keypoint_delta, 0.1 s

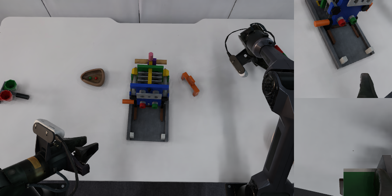R 434 790 480, 52 85 12, -38 10 92, 9. L -155 623 127, 62 59 51, 78 -43 -45, 40. Camera 858, 0 92 38, 100 0 0

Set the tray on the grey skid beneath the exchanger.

R473485481497500513502499496 L500500500504498498496502502
